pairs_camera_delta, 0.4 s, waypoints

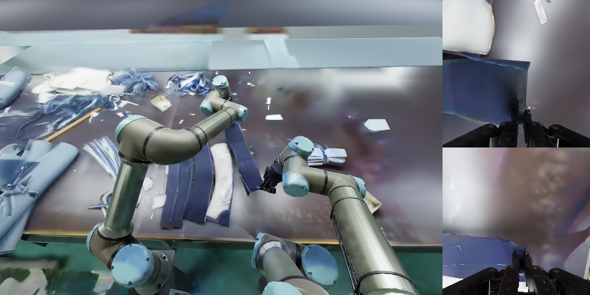R 195 183 840, -24 61 75, -8 76 -65, 9. L 64 -169 1140, 23 46 86, -34 -79 51, 8. Camera 915, -2 -65 -76

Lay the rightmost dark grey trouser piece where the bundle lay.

R: position x=+22 y=-9 z=+9 rotation rx=-0.1 ry=-1.1 rz=-1.3 grip=-9 | L: position x=+9 y=-6 z=+7 rotation rx=+0.6 ry=-1.2 rz=-1.3 grip=-8
